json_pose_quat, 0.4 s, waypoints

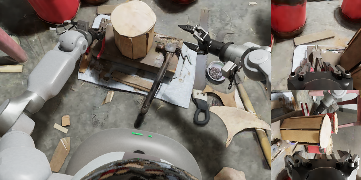R 575 -54 378, 38 82 -42, 18 38 91, 95. L 634 301 142, 61 -10 -78, -7 -99 8, 34. Camera 118 19 1265, 23 5 -97, 22 -98 0
{"right": {"position": [0.575, -0.054, 0.378], "rotation": [0.115, 0.181, 0.823, 0.526], "gripper": 0.095}, "left": {"position": [0.634, 0.301, 0.142], "rotation": [0.046, 0.944, -0.019, 0.326], "gripper": 0.034}}

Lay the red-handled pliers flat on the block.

{"right": {"gripper": 0.096}, "left": {"position": [0.650, 0.290, 0.129], "rotation": [0.046, 0.944, -0.021, 0.327], "gripper": 0.000}}
